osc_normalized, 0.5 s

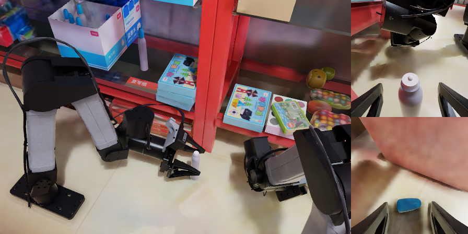R 302 -303 20, 60 -61 -53, -79 -55 -27, 53. L 210 -30 85, 15 -97 -21, -99 -15 -1, 69. Camera -221 -142 736, 63 25 -74, 38 -93 0

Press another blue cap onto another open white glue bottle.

[0.023, -0.029, -0.003, -0.002, -0.009, -0.002, -0.09, 0.000, 0.001, -0.004, 0.000, 0.000, 0.000, -0.40]
